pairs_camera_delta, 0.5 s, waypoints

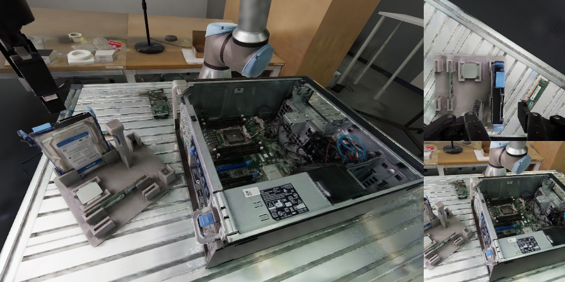R -282 -74 303, -12 68 72, -74 -55 40, 50. Camera 415, 12 -68 -72

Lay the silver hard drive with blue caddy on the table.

position x=-10 y=+55 z=+56 rotation rx=+0.0 ry=-0.2 rz=-0.1 grip=+1
